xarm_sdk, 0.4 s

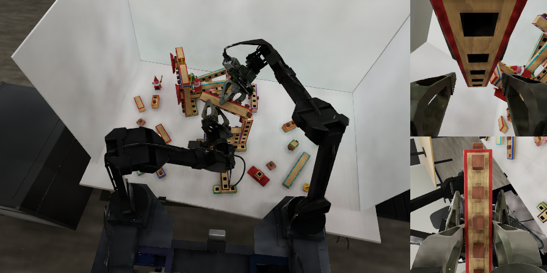R 310 -3 344, -63 59 -50, 21 -50 -84, 31. L 313 35 322, 97 24 7, 18 -49 -85, 55. Camera -197 31 996, 50 3 -87, 7 -100 1
right.set_servo_cartesian([309.6, -2.9, 344.4, -120.7, 11.1, 40.6])
right.set_gripper_position(392)
left.set_servo_cartesian([313.0, 35.4, 321.5, -85.3, -31.4, -78.7])
left.set_gripper_position(689)

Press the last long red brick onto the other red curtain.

right.set_servo_cartesian([305.2, -3.5, 360.8, -120.5, 8.4, 41.2])
right.set_gripper_position(0)
left.set_servo_cartesian([320.6, 38.6, 329.4, -84.7, -31.7, -79.1])
left.set_gripper_position(691)
